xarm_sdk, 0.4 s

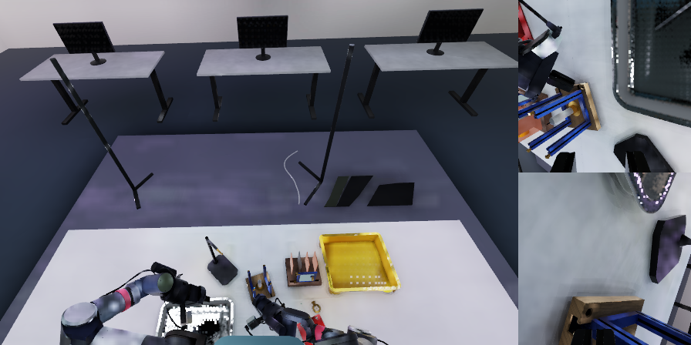R 283 33 44, 53 55 -64, 45 45 77, 0. L 240 244 210, 1 -57 -82, 0 82 -57, 29. Camera -84 -27 1337, 69 3 -73, 1 -100 -3
right.set_servo_cartesian([282.8, 33.4, 43.8, 129.9, -0.5, 135.5])
right.set_gripper_position(0)
left.set_servo_cartesian([239.5, 244.0, 210.1, -145.0, 0.3, -180.0])
left.set_gripper_position(545)

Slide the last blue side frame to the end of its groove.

right.set_servo_cartesian([285.3, 32.5, 45.6, 129.8, -0.2, 135.5])
left.set_servo_cartesian([239.7, 244.0, 210.2, -145.1, 0.4, -180.0])
left.set_gripper_position(553)
